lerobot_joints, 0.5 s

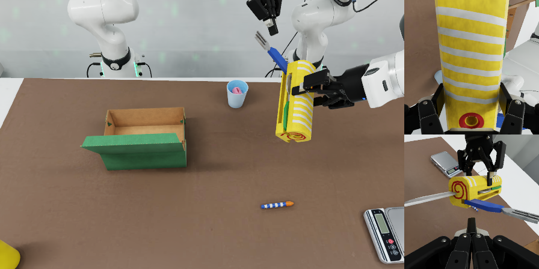R joints 8 -16 48 -113 -29 142 25, 373 140 409, 71 31 -63, 63 -68 37, 0. L joints 18 10 -25 -90 -40 81 -1, 527 207 326, -32 -68 -66, 9 -71 69, 69. Camera 1064 -33 896, -59 -1 -81, -1 100 0
{"right_j1.pos": 7.9, "right_j2.pos": -15.7, "right_j3.pos": 48.0, "right_j4.pos": -112.7, "right_j5.pos": -28.6, "right_j6.pos": 142.2, "right_j7.pos": 25.4, "right_grip.pos": 0, "left_j1.pos": 17.5, "left_j2.pos": 9.9, "left_j3.pos": -25.0, "left_j4.pos": -90.3, "left_j5.pos": -40.5, "left_j6.pos": 81.3, "left_j7.pos": -0.7, "left_grip.pos": 78}

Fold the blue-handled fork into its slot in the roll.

{"right_j1.pos": 6.6, "right_j2.pos": -11.4, "right_j3.pos": 48.7, "right_j4.pos": -111.7, "right_j5.pos": -32.9, "right_j6.pos": 144.6, "right_j7.pos": 25.5, "right_grip.pos": 0, "left_j1.pos": 17.5, "left_j2.pos": 9.9, "left_j3.pos": -25.0, "left_j4.pos": -90.4, "left_j5.pos": -40.5, "left_j6.pos": 81.3, "left_j7.pos": -0.7, "left_grip.pos": 33}
